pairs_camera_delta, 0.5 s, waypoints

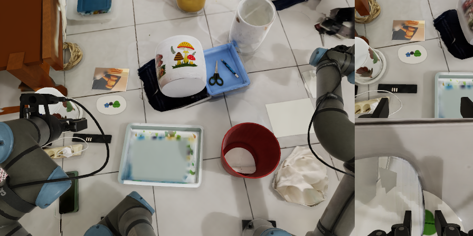R 757 -189 1200, 4 32 95, 99 -14 1, 32. L -335 8 736, 4 -15 99, 100 1 -4, 88. Camera 1117, -4 -33 -94

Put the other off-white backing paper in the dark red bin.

R: position x=+0 y=+1 z=+3 rotation rx=-0.1 ry=+0.0 rz=+0.0 grip=-1 | L: grip=+1
